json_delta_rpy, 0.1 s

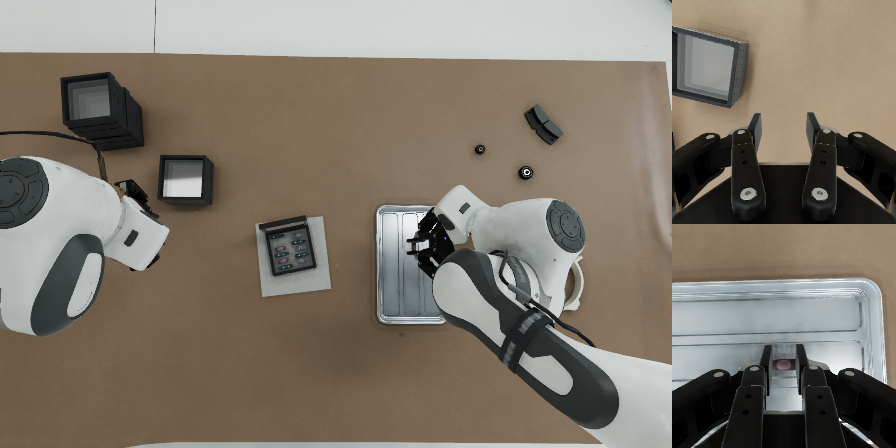R 512 -172 36, 1 38 -92, 100 -3 0, 21. L 526 297 151, 3 1 -100, -97 -23 -3, 44. Camera 427 7 886, 15 -3 -99, 0 -100 3

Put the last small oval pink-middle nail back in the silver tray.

{"right": {"position": {"x": 0.0, "y": -0.3, "z": -0.6}, "grip": 0.00}, "left": {"grip": 0.50}}
